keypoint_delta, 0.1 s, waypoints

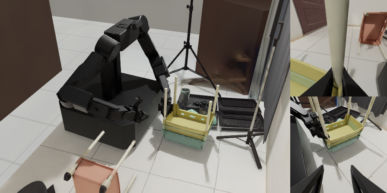R -6 1024 1308, 69 49 53, 60 1 -80, 48. L 133 1181 1496, -11 10 -99, -99 1 11, 14. Base. Camera 1403, 0 56 83, 100 0 0

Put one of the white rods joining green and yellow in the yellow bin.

R500500500497501504502501497 L499505506514504499487505502
